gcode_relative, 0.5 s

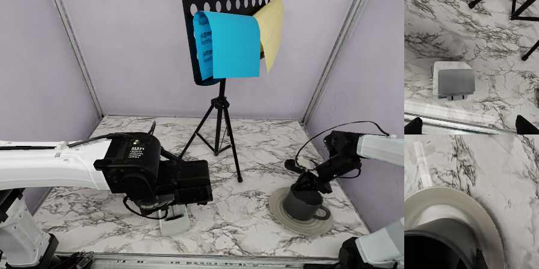R 245 -338 76, 7 51 -86, 97 -23 -5, 10. L 124 68 212, 57 -5 -82, 28 -93 25, 93. Camera -161 -4 633, 77 0 -64, 2 -100 2

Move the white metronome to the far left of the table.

T1 G91 G1 X-1.9 Y-0.1 Z0.1 A0.1 B0.3 C-0.1 S40.1
T2 G91 G1 X19.2 Y12.9 Z-31.6 A8.3 B0.4 C0.5 S93.6
